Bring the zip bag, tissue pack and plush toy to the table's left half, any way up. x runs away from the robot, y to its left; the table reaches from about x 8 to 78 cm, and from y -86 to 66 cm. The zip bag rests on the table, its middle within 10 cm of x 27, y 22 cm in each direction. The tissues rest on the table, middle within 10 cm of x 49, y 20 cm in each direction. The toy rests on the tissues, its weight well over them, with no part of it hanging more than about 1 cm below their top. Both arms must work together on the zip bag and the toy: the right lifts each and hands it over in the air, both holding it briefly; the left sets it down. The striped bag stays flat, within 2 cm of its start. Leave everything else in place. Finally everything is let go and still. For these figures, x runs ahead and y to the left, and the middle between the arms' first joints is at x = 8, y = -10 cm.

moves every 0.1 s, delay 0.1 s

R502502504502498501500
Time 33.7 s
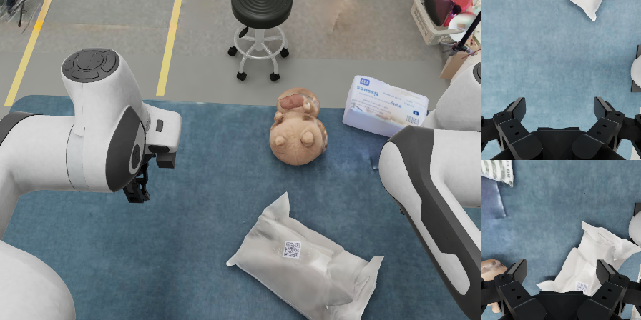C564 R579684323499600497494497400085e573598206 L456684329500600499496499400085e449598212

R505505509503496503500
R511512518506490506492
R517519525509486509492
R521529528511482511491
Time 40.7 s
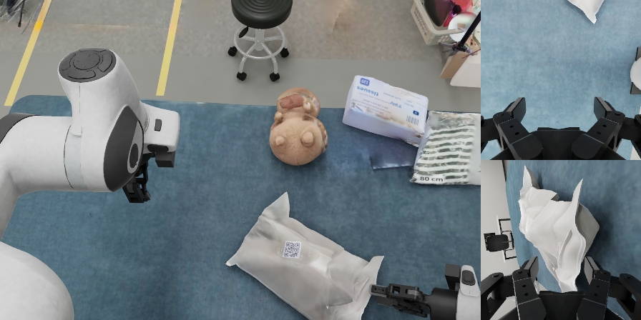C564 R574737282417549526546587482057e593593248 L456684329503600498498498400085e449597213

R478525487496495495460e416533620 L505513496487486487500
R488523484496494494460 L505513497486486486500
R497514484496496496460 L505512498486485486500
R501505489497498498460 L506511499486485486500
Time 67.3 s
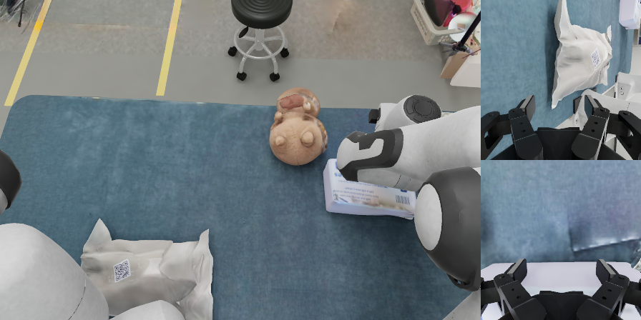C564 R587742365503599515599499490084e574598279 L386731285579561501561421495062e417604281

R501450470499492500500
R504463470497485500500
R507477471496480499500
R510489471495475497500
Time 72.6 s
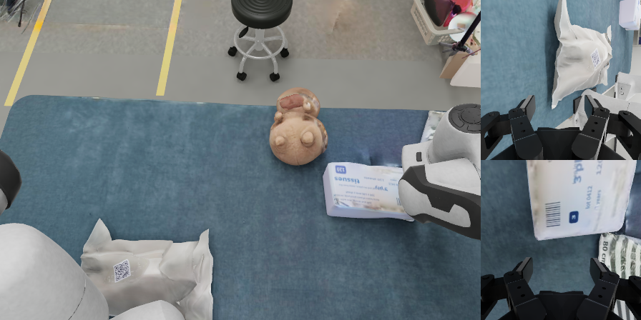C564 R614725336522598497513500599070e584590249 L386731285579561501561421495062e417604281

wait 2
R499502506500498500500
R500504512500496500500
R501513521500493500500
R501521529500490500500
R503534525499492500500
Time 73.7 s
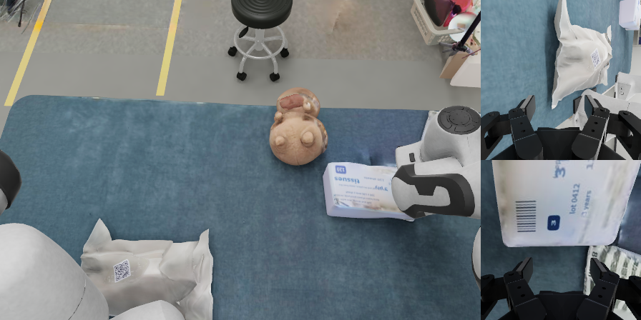C564 R616737343523597499502500600070e582593266 L386731285579561501561421495062e417604281

R487524509500495501500
R473513512501493501500
R460506513501490501500
R451502510501492501500
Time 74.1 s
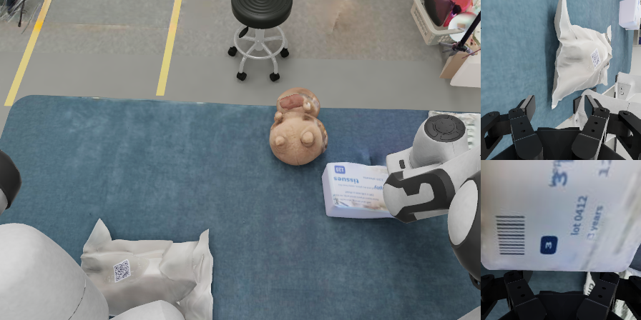C564 R612745345523597500495501600070e579596275 L386731285579561501561421495062e417604281

R447500504501493501500
R451500500501496501500
R451500494
R451499489
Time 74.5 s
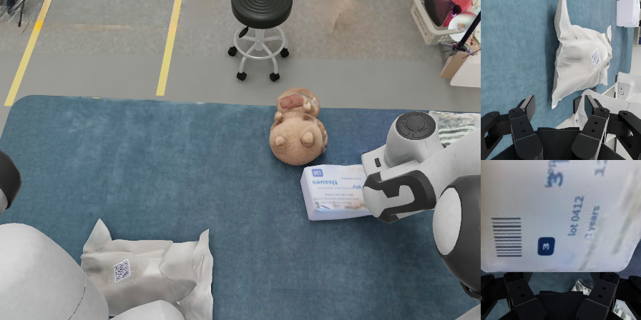C564 R598745349523597503487500599070e576597275 L386731285579561501561421495062e417604281

R448499485
R458498485500503500500
R457497483500503501500
R456496483500503501500
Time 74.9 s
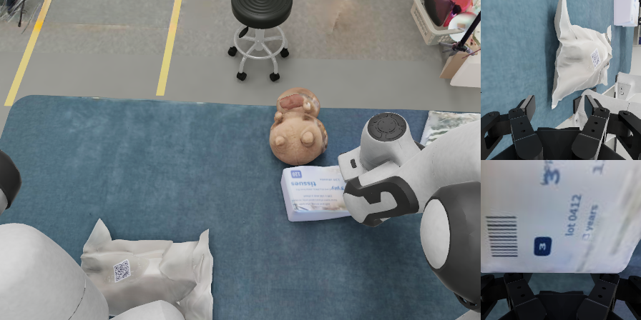C564 R587746348523597503486500599070e573597275 L386731285579561501561421495062e417604281

R451496482500503501500
R458495483500503501500
R457495482500505501500
R456494481500506501500
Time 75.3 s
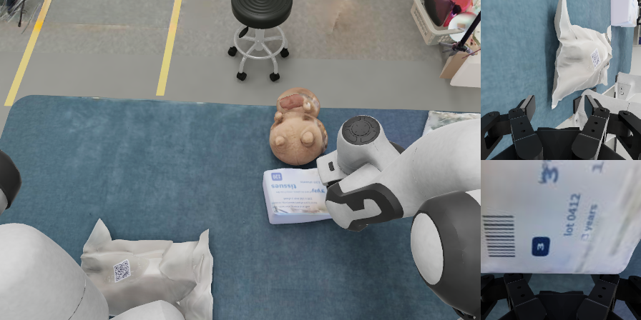C564 R574746347523597503486500599070e570596274 L386731285579561501561421495062e417604281

R452494480500508501500
R462494482500507501500
R462494480500510501500
R461494478500514501500
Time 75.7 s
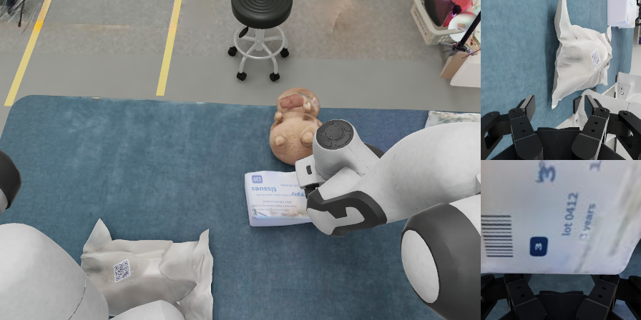C564 R561746344523597502490500599070e566596273 L386731285579561501561421495062e417604281

R459494477500517500500
R454493478500518500500
R451493481500518500500
R452493484500517500500
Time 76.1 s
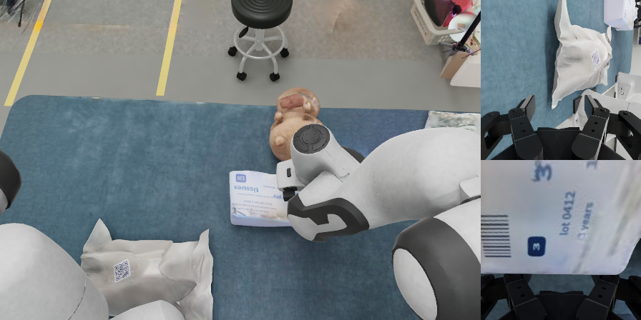C564 R551746339523597499502501600070e564596272 L386731285579561501561421495062e417604281

R451494490500513500500
R451496495500510500500
R449498499500508500500
R461500501500507500500
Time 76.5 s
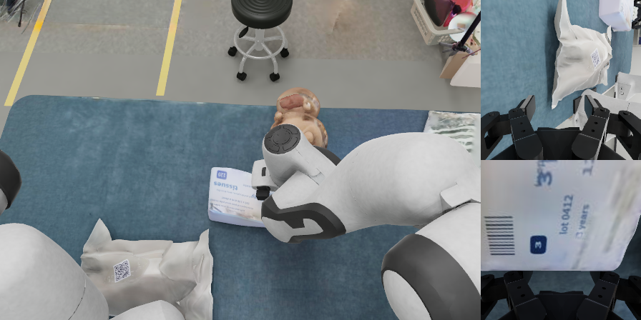C564 R537745337522597497511500599070e560596271 L386731285579561501561421495062e417604281

R460501503500506500500
R458502504499505500500
R452501505499505500500
R457501504499504500500
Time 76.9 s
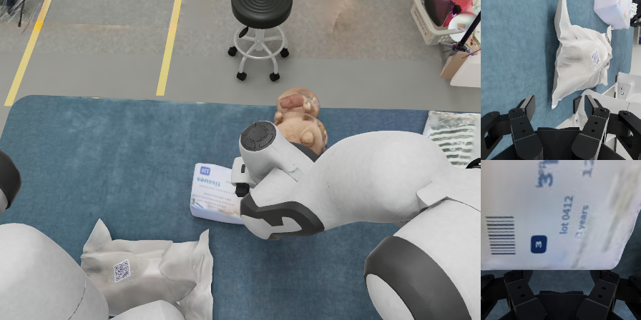C564 R525744339522598497513500599070e556598273 L386731285579561501561421495062e417604281

R455502504499504499500
R454502504499504499500
R450502504499504499500
R457502503499504500500
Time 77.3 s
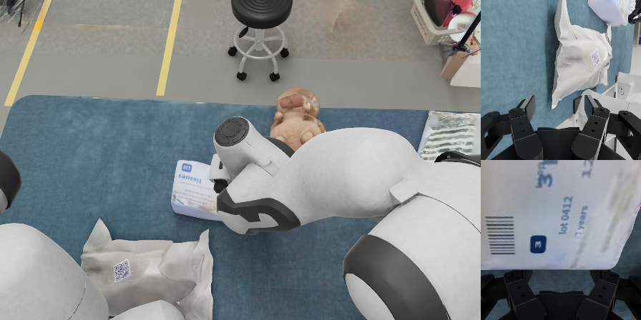C564 R513744341522597497513500599070e551601275 L386731285579561501561421495062e417604281

R455502504499504500500
R454502505499504500500
R449501505499504500500
R456501504499504500500
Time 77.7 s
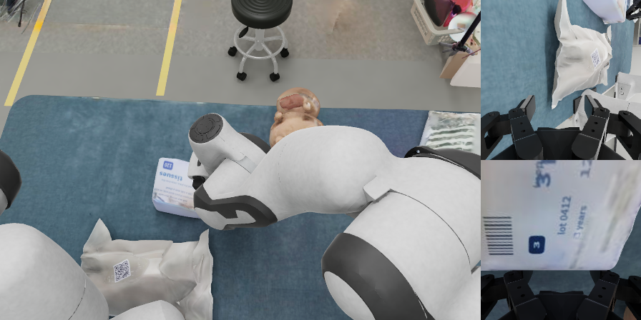C564 R502745343522597497513500599070e546604278 L386731285579561501561421495062e417604281

R454501504499504500500
R453501505499504500500
R448501506499504500500
R457501504499504500500
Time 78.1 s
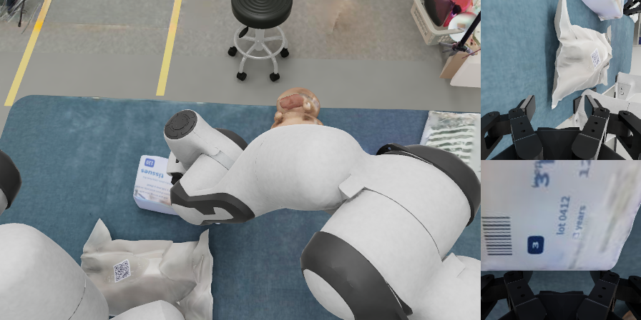C564 R490745345522597497513500599070e541608281 L386731285579561501561421495062e417604281

R456498504499504500500
R454495504499504500500
R462494503499504500500
R466479503500504500500
